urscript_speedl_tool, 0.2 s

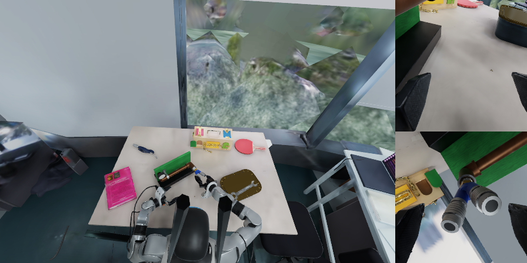R 56 878 463, -52 33 79, -79 -53 -30, 82. L -110 951 393, 77 22 60, 64 -19 -75, 83. Camera 1034, 3 72 69, 100 -4 0

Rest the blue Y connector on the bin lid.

speedl(in_tool([-0.001, -0.003, 0.001, 0.00, 0.01, 1.98]), a=5) # right
rq_move(0) # right
speedl(in_tool([0.000, 0.000, 0.000, 0.00, 0.00, 0.00]), a=5) # left
rq_move(0) # left
